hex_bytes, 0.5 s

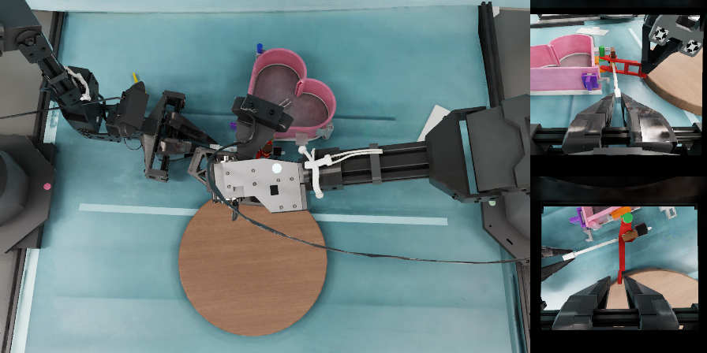R -3 765 215, 9 95 29, 93 2 -36, 20. L -62 778 275, 98 15 -16, -16 3 -99, 7. Camera 815, 4 96 27, 100 -4 0

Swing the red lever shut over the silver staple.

8038017FC800800800B20800800800800800800FFF
